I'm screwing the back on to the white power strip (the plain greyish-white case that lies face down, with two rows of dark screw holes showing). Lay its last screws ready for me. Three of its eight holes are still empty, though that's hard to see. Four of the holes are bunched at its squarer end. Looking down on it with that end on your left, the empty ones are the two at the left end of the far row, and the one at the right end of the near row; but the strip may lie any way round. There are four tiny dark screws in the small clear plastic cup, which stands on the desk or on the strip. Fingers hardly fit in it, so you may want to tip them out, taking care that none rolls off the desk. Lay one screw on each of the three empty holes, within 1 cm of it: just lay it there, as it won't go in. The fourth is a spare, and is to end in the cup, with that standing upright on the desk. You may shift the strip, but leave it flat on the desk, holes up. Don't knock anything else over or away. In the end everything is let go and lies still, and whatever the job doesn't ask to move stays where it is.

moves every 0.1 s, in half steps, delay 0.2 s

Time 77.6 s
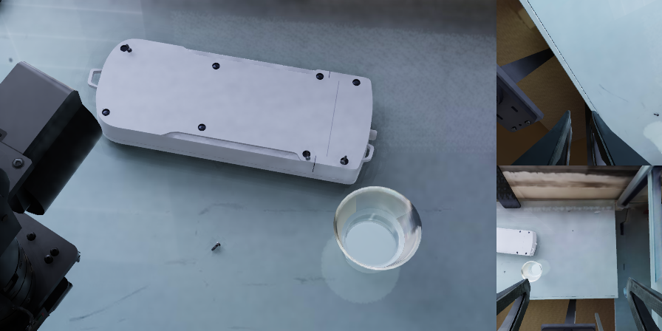C566 R574607316503588548600500493098 L463662287498600499554502584022

L510536499502484496500
L516530509504488494500
L517518511506492492500
L517512511508496492500
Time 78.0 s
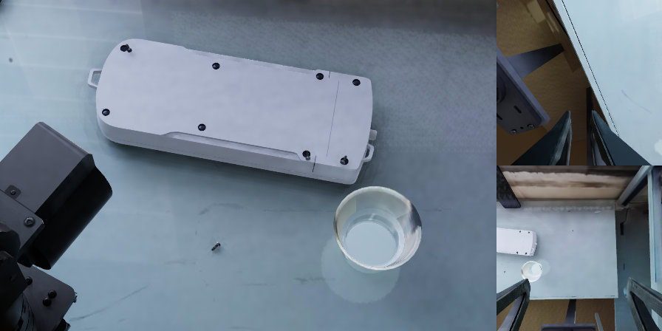C566 R574607316503588548600500493098 L462668282496600496547506588022

L516508509508496492500
L512508507506498492500
L510506505504498494500
L510506505504498494500
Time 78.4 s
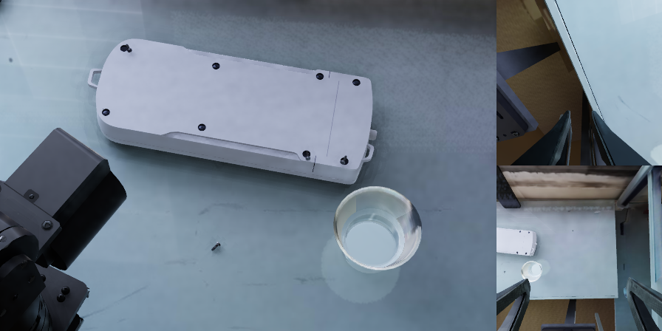C566 R574607316503588548600500493098 L464672284497600497544504590022

L510506505504498494500
L508500502504498494500
L506496500504500494500
L506490498504500494500
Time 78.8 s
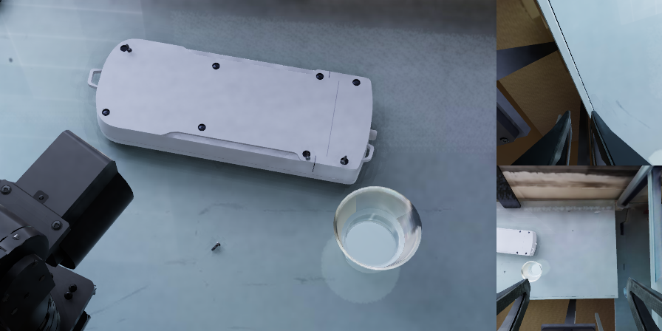C566 R574607316503588548600500493098 L465675285497600497543504590022

L502490496502500494500
L502490494
L502490494
L502490492
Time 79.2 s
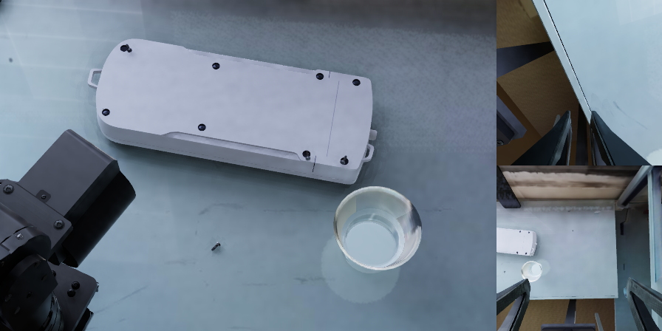C566 R574607316503588548600500493098 L465676286497600498542503591022

L502490492
L502490492
L502490492
L502490492
L502490492
L502492492
L501496490
L498498492
L498500492
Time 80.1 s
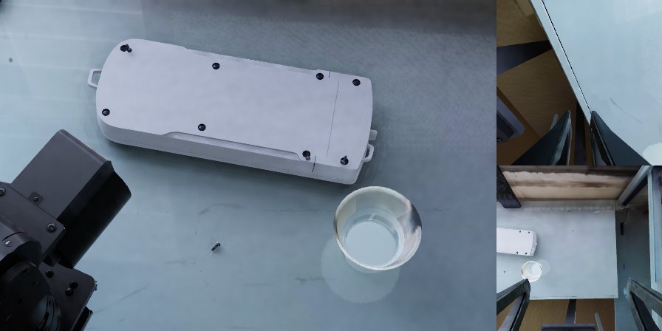C566 R574607316503588548600500493098 L466674286500600500542500591022

L500500494
L500500494
L500498496
L498498496
L500498496
L500498496
L500500496
L500500496
L500498496
L500498496
L500510492494502502500
L499520490488502503500
L499526488486500505500
L502522494488500503500
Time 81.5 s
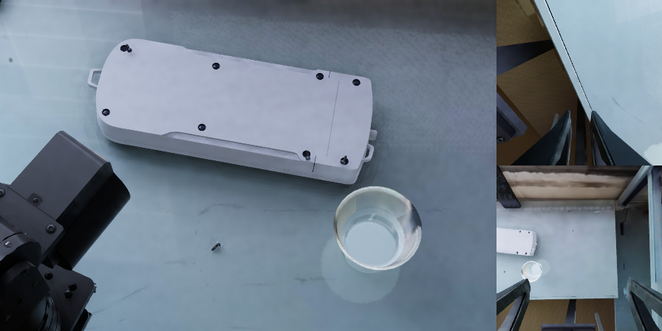C566 R574607316503588548600500493098 L465675285499600498542502591022

L508518502
L510516507
L510518509
L510518509
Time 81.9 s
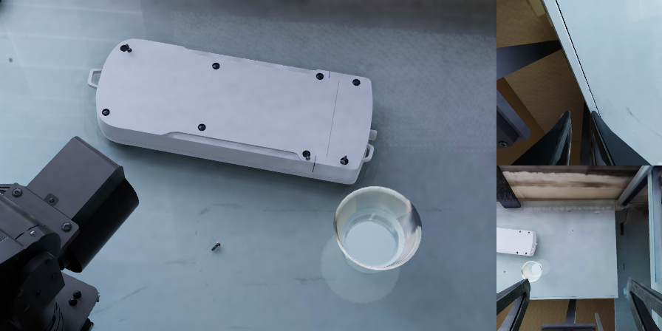C566 R574607316503588548600500493098 L465678283496600492542509590022

L509516511
L510510509
L508506506
L508506504
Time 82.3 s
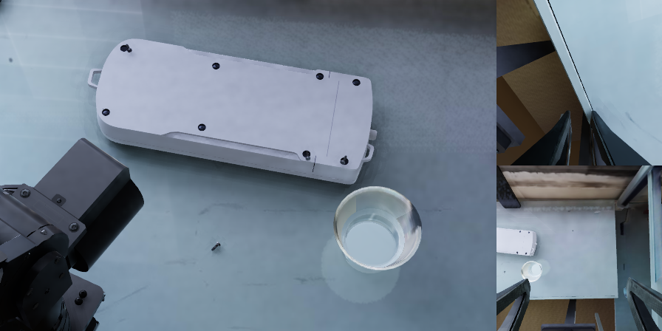C566 R574607316503588548600500493098 L466680284496600492542509590022

L506506504
L506506506
L506506506
L506506504
L508506504
L508506504
L506506504
L506506506
L506506506
L508506504
L500506496496500502500
L493508488490500505500
L493508488490500505495
L493508488492500506495
L493508486492500504494
L493508486492500504494
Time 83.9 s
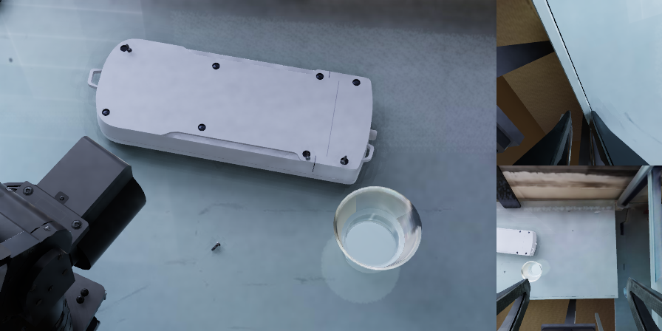C566 R574607316503588548600500493098 L466680284496600492542510590019

L491508485492500506494
L493508486492500506495
L493508486492500506495
L491508485492500506495
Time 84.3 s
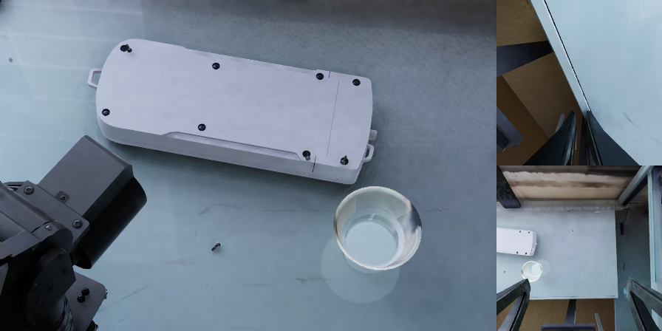C566 R574607316503588548600500493098 L466680285496600492542509590011

L491506485492498506495
L491506485492498504500
L491506485492500504500
L491506485492500504500
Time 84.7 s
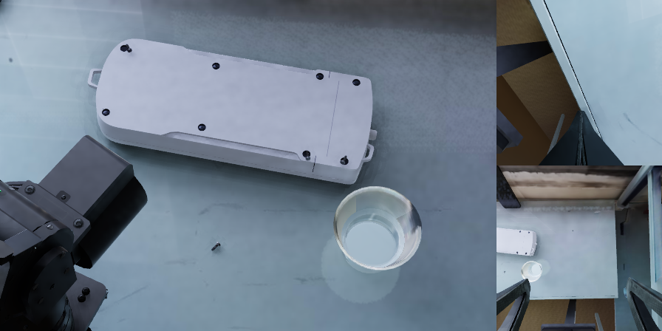C566 R574607316503588548600500493098 L466681285496600491542510590000

L491506483492500504500
L491478483492504504500
L491450483494506504500
L497406488496512502500
L504372498500516498500
L535380510500520498500
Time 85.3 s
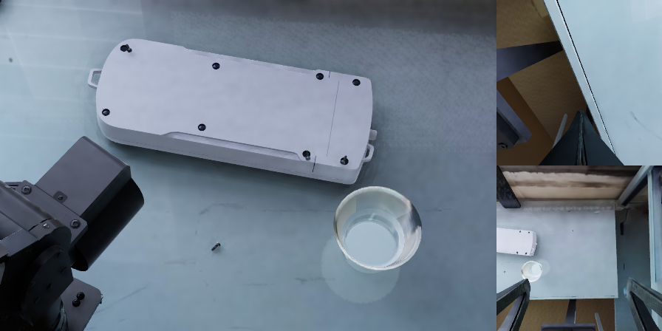C566 R574607316503588548600500493098 L465677283494599490543512590000

L560404509496524502500
L574450510494522506500
L575478516494514504500
L575494522496508502500
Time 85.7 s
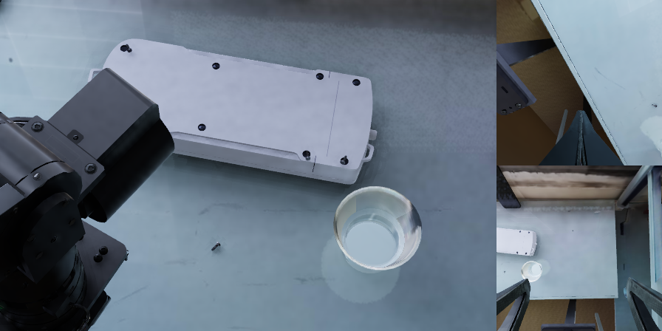C566 R574607316503588548600500493098 L473660288497600495553506585000

L553494519
L561494523502504498500
L571494528504504496500
L588494537504508496500
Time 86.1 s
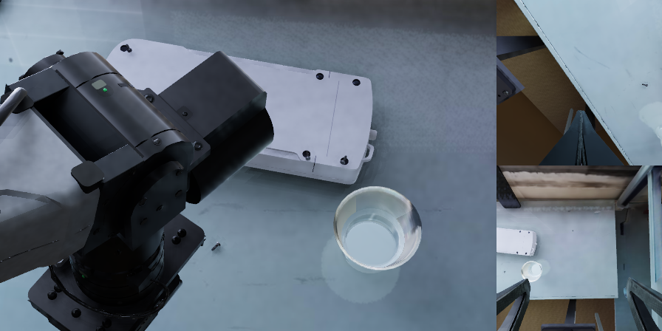C566 R574607316503588548600500493098 L483659290494600493558509581000

L568496530504504496500
L568496532504504494500
L572496530504506494500
L590496539504508494500
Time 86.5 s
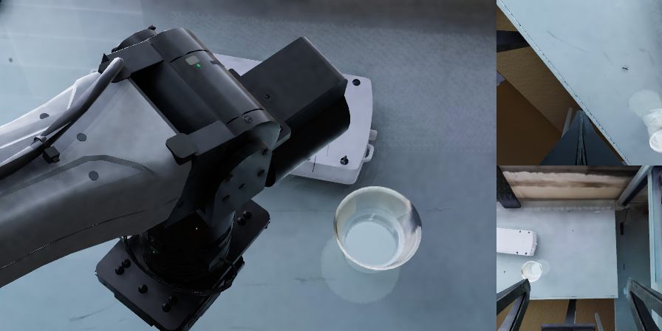C566 R574607316503588548600500493098 L494659294495600494562508578000

L567498528504506496500
L565500528504506496500
L569498528504506498500
L588498535504508498500
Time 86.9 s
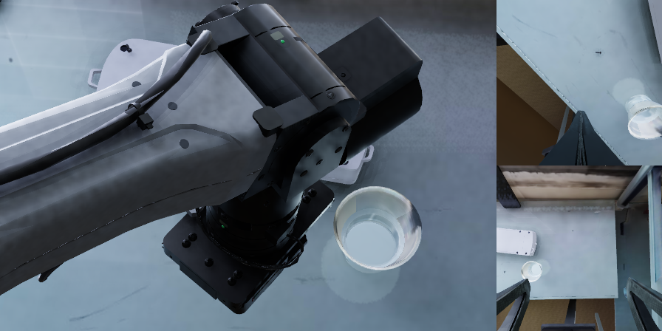C566 R574607316503588548600500493098 L504659299497600495565506575000

L565500526502506500500
L551504521502506502500
L541502516500506502500
L549502519502508502500
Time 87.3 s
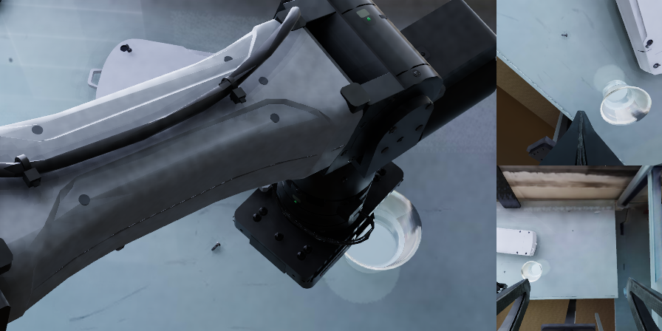C566 R574607316503588548600500493098 L516659303499600498568502573000

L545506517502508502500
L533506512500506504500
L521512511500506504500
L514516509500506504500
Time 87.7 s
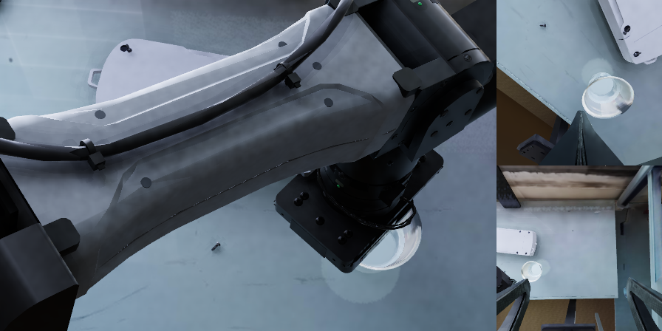C566 R574607316503588548600500493098 L524659306500600498570501572000

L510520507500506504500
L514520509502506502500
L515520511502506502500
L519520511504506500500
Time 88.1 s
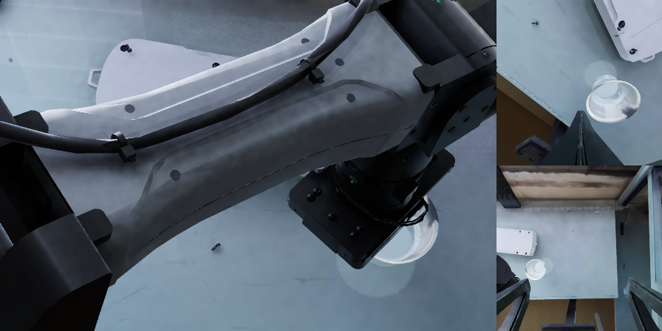C566 R574607316503588548600500493098 L525660307499600497571502571000

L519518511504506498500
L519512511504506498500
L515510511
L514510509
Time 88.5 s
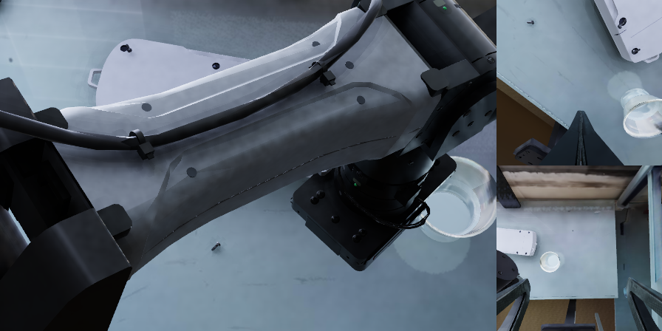C566 R574607316503588548600500493098 L526662307499600497572503570000

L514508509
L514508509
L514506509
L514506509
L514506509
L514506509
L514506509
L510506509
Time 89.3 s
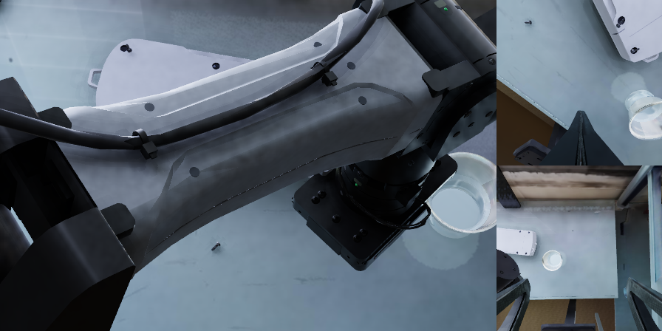C566 R574607316503588548600500493098 L526663307499600497572503569000

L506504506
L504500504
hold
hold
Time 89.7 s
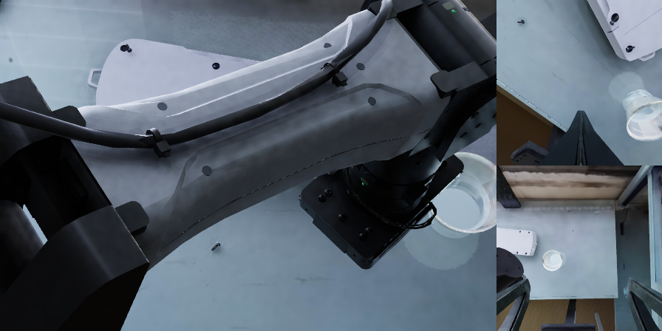C566 R574607316503588548600500493098 L527663308499600498573502568000

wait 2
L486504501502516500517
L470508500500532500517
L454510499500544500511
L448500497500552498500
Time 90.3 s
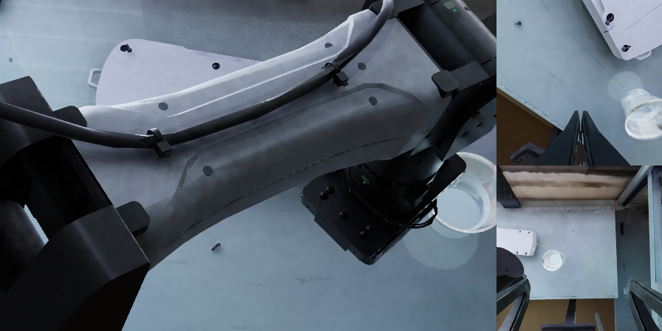C566 R574607316503588548600500493098 L527664308498600498576502565010

L452486505504554492500
L454482507505556490500
L454486505504558492500
L454492505504560492500
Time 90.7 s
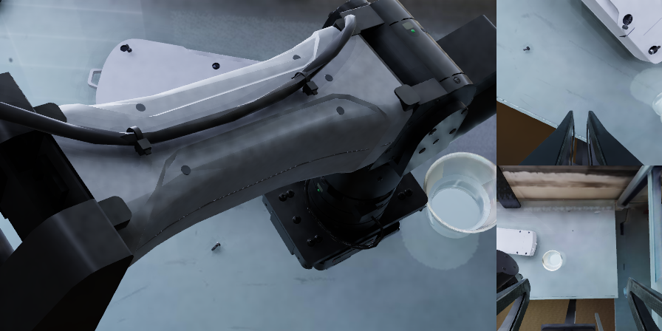C566 R574607316503588548600500493098 L520668307495600497589506545016

L452494505504560494500
L452494505504560492500
L454492505504558492500
L454492505504558492500
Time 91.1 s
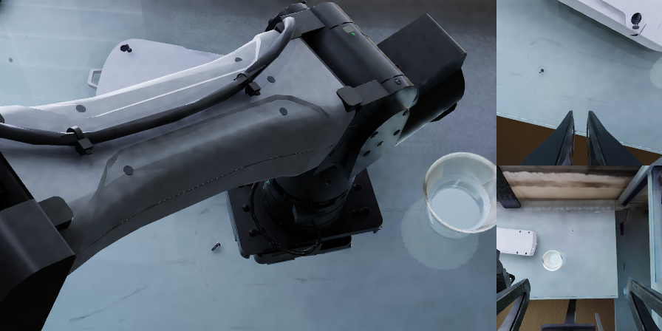C566 R574607316503588548600500493098 L512669307496600497598505518016

L454494505504560492500
L454494505504560494500
L454496503504560494500
L456496504504558494500
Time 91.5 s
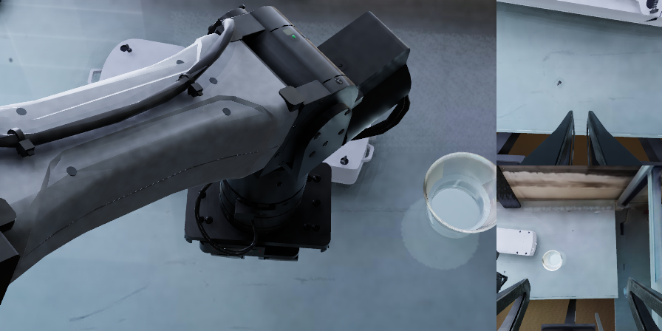C566 R574607316503588548600500493098 L505670307496600497599503490016

L468494502504544494500
L476496507504542492500
L482500507504542492500
L482500505504536494500
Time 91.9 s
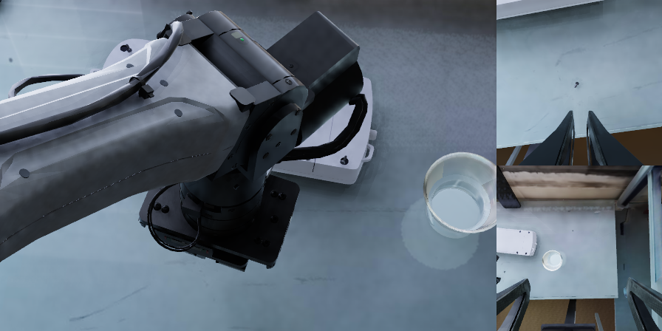C566 R574607316503588548600500493098 L498671307496600497594503465016

L490502505504532494500
L498502508504528492500
L502504508504526492500
L500508508502524494500
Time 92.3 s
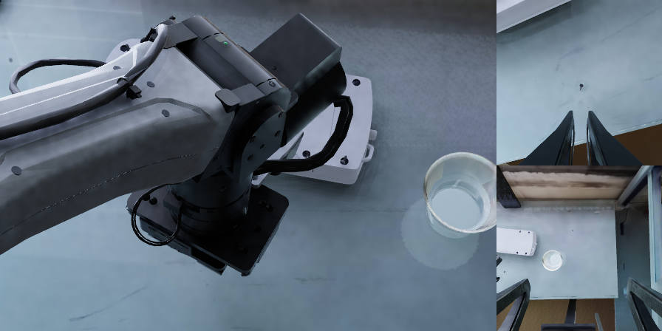C566 R574607316503588548600500493098 L496673308496600497586502449016

L500510506502522496500
L498510504500514496500
L496510502500508498500
L494510500
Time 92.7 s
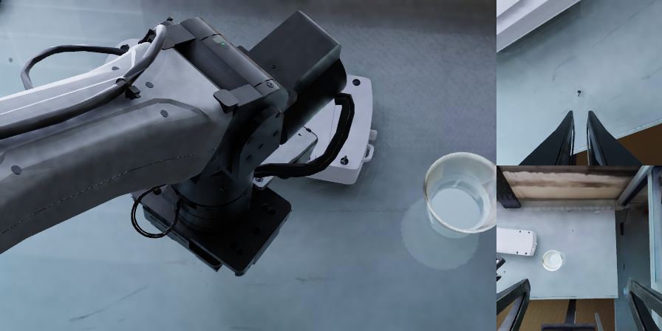C566 R574607316503588548600500493098 L498674309498600499579501439016

L492508498
L492508498
L492508496
L492508496
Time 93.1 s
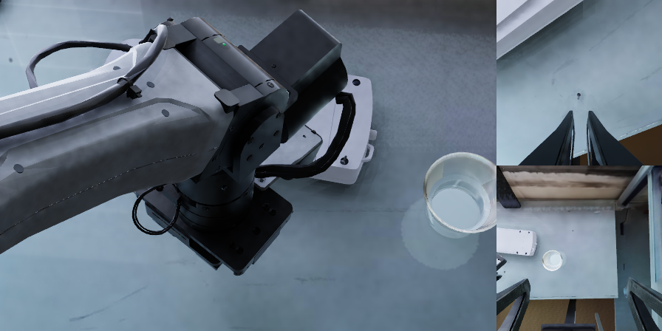C566 R574607316503588548600500493098 L498674310499600500577501436016

L492508496
L492508496
L492508496
L492504498
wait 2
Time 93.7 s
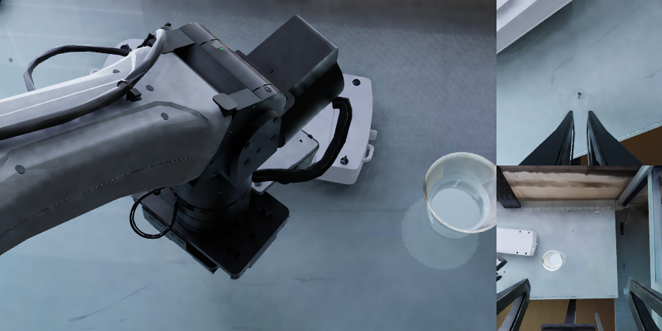C566 R574607316503588548600500493098 L497675309498600499577501436016

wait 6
L502496500
L502496500
L506508502
L508516504498500498500
L510522505
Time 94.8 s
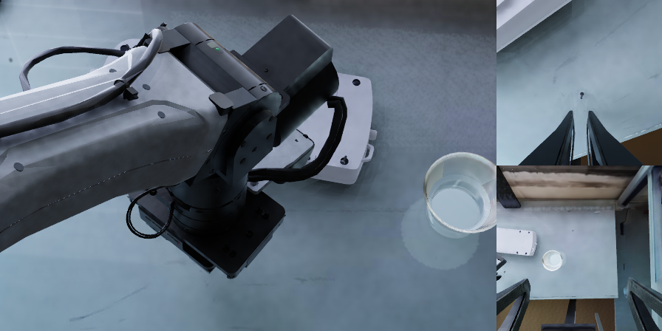C566 R574607316503588548600500493098 L496675309498600499578501437016

L510524503
L508528500
L508528500
L508530500
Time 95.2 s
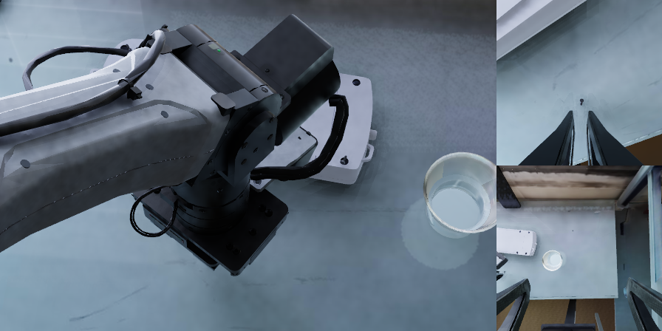C566 R574607316503588548600500493098 L497677310499600500578501437016

L510530503
L508528500
L506520498
L504514496
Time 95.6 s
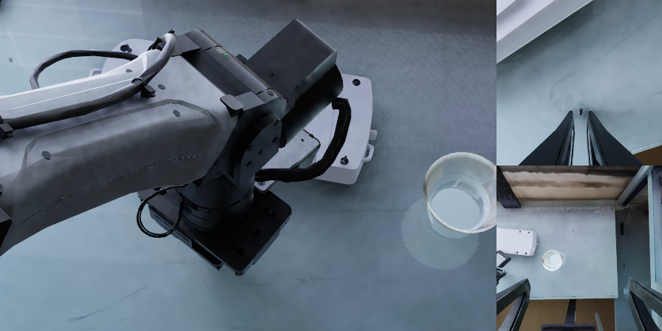C566 R574607316503588548600500493098 L498679311499600500578501437016

L502512496
L502512494
L502512494
L502512494
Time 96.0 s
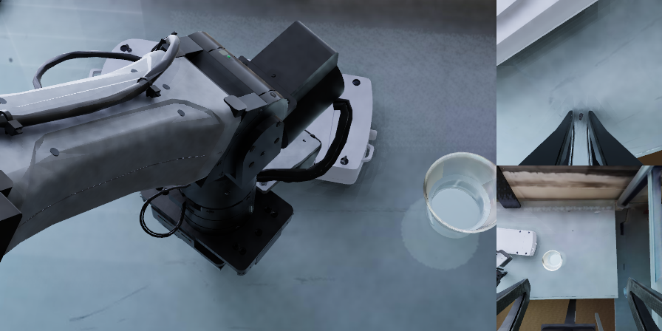C566 R574607316503588548600500493098 L499680312499600500578501437016

L502512494
L502512494
L502512494
L502512496
L502508496
L502508496
L502508496
L502508496
L502508496
L502508496
L502508496
L502508496
L502508496
L502508498
L496508494496500504500
L492510492496500506500
L492510492496500506495
L492510492496500504495
L490510493496500506495
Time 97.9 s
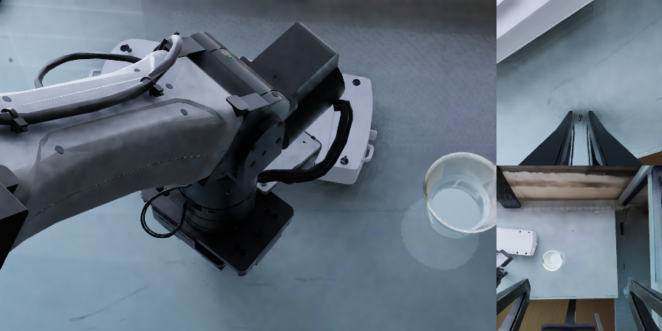C566 R574607316503588548600500493098 L499681311499600500578501437015

L490510493496500506495
L490510491496500506495
L490510491496500506495
L490510491496500504495
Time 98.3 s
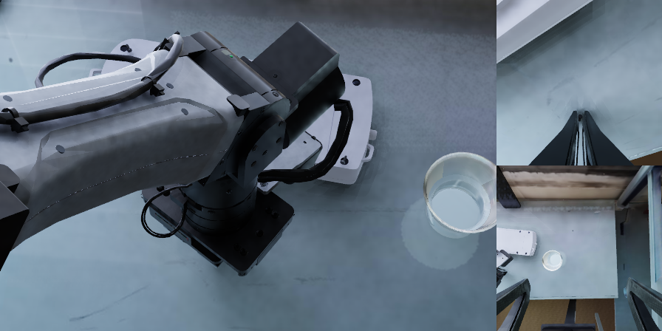C566 R574607316503588548600500493098 L499681311499600499578500437006

L490510493496500504500
L490510491496500504500
L492510492496500506500
L492484492498506502507
L492458492500512500500
L492416492502520494500
L498376494507526490500
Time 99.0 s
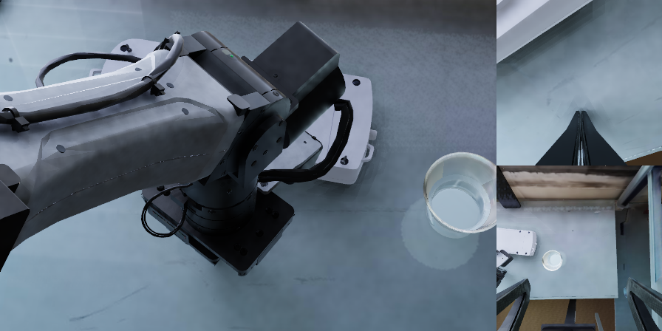C566 R574607316503588548600500493098 L499681311499600499577500436003

L534356506515532481500
L561362511517538479500
L576410506513536483500
L582452499509532488500
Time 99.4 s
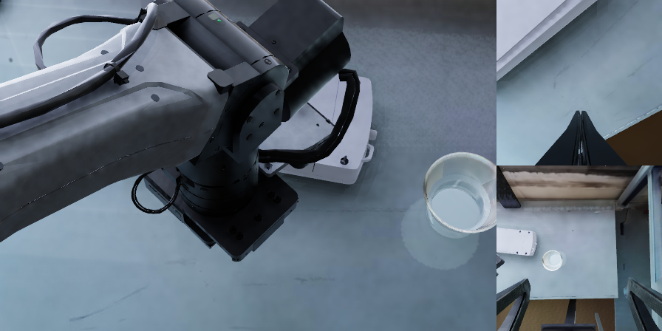C566 R574607316503588548600500493098 L501667312504600502569499428003

L578480498504526492500
L580492502504522494500
L586486509507522490500
L588478511509522486500
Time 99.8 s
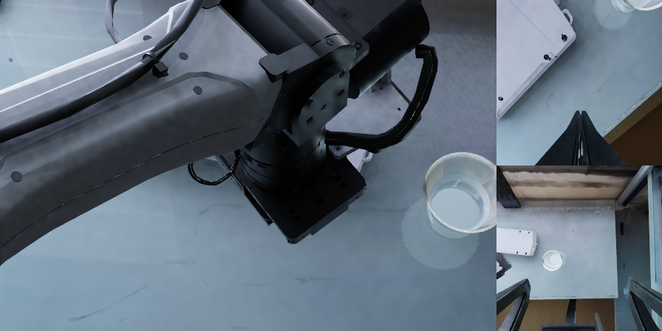C566 R574607316503588548600500493098 L514660313511599505557498418003

L591478513511522487500
L593480513511522487500
L593480513511522487500
L587482513511520485500
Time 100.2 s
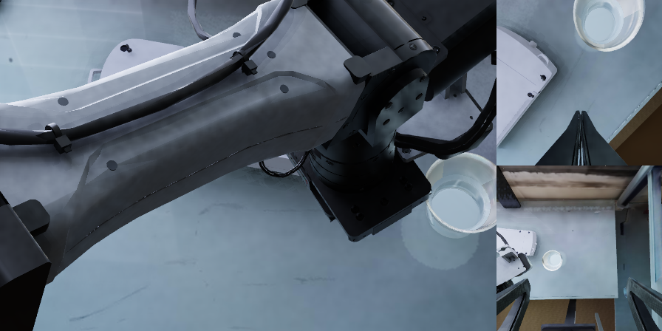C566 R574607316503588548600500493098 L527661314515599506548498412003

L575480512511518487500
L565480512509514486500
L557480511509512488500
L546480509507510488500
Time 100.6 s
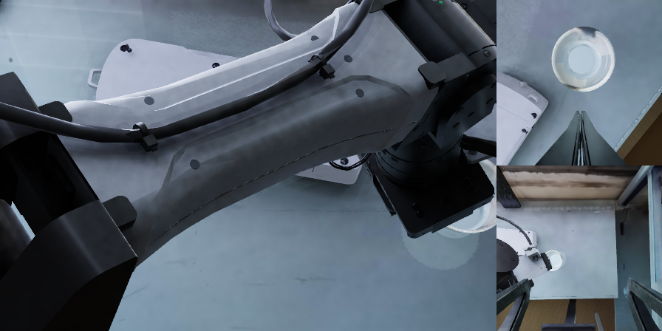C566 R574607316503588548600500493098 L539662315520598507539498408003

L536486508507510490500
L530490508507508490500
L528492510507508490500
L530494510507508490500
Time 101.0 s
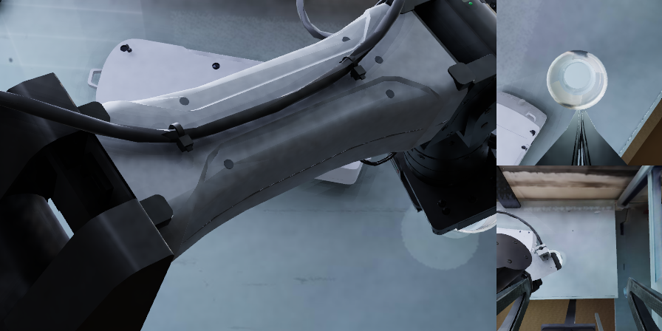C566 R574607316503588548600500493098 L544662316522597507535499406003

L528494510507508490500
L528496510507508490500
L526490509507506490500
L522488507507506490500
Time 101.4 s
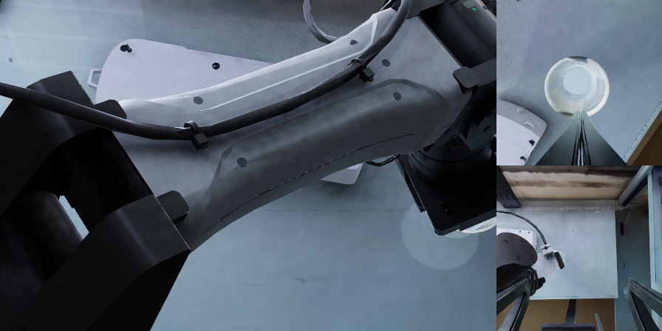C566 R574607316503588548600500493098 L546665317523597507533499406003

L518484505506504492500
L516484503504504492500
L514486503504502494500
L514486503504502494500
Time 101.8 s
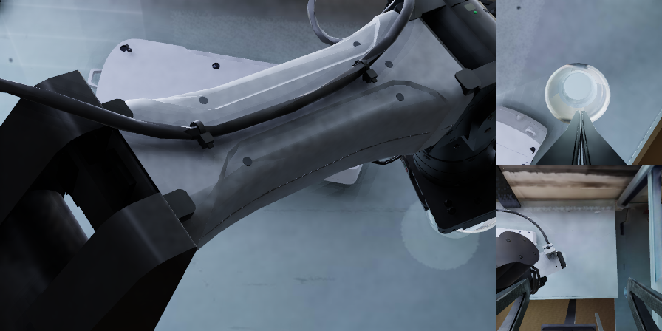C566 R574607316503588548600500493098 L547665318525597507532499405003

L512486503504502494500
L512486503504502494500
L512486503504502494500
L512486503504502494500
L512486503504502494500
L510486501504502494500
L508488500
L504488500
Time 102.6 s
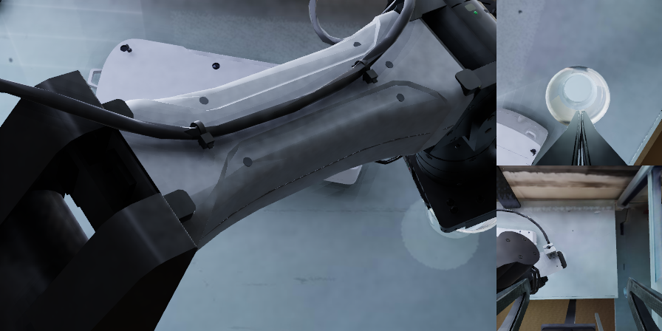C566 R574607316503588548600500493098 L548665318526596508531500405003

L502490500
L500490500
L500490500
L500490500
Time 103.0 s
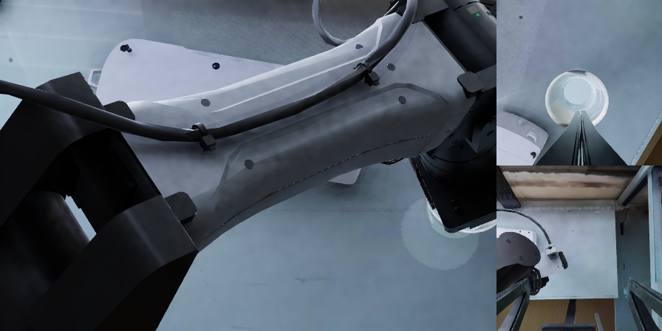C566 R574607316503588548600500493098 L549665318527596509531500405003

L500490500
L500490500
L500490500
L500490500
L500490500
L500490500
L506504502
L512516505
L516530507
L516542507
L512546507
L510540505
L506528504
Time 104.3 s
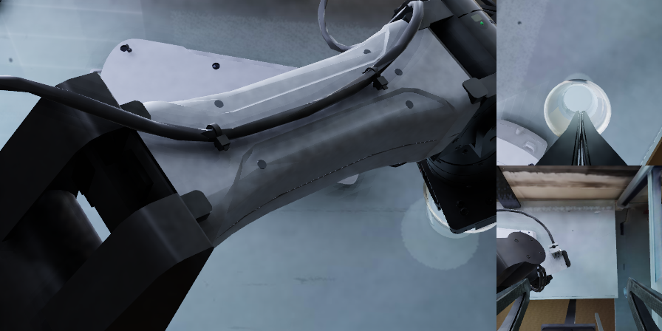C566 R574607316503588548600500493098 L551668319528596509530500405003

L506524504
L504526502
L504530502
L504532502
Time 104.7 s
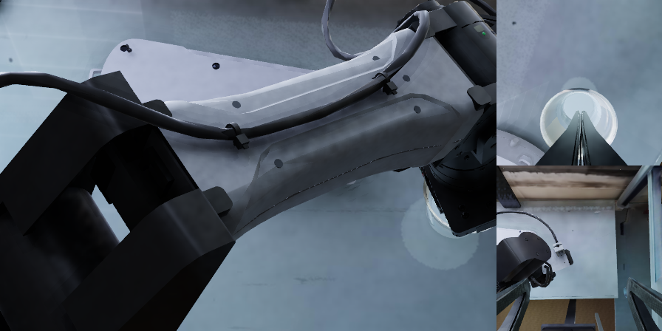C566 R574607316503588548600500493098 L552671320529595510530501405003

L502530502
L500524500
L498518498
L498514498
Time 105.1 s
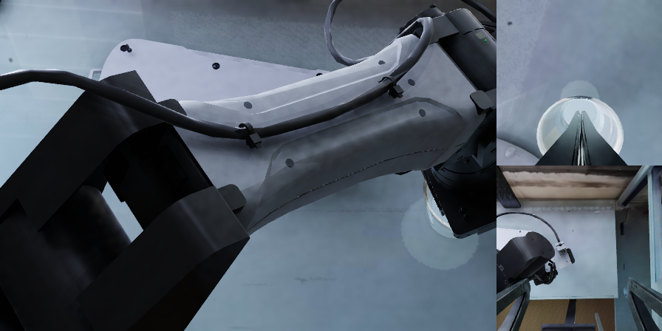C566 R574607316503588548600500493098 L553673320529595510530501405003

L496514498
L496514498
L496514498
L496514498
L496514498
L496514498
L496514498
L496514498
L496514498
L496512498
L496512498
L496512498498500504514
L496512498498500504509
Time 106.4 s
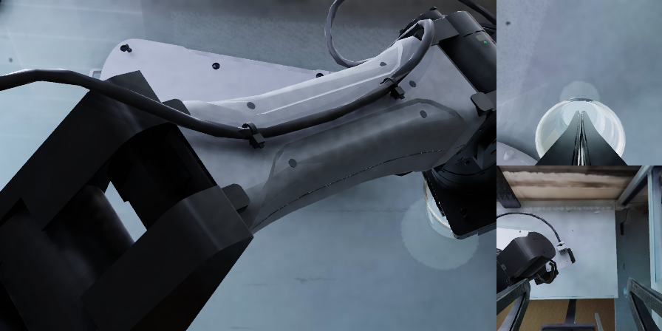C566 R574607316503588548600500493098 L553674320529595510530501405003

L496510498
L498506498
L498502498
hold
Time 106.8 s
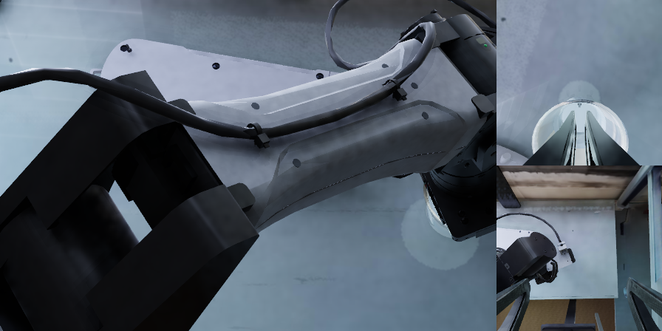C566 R574607316503588548600500493098 L553675320528596509530500405012

hold
L498474500
L498446500
L484410497
L470386492
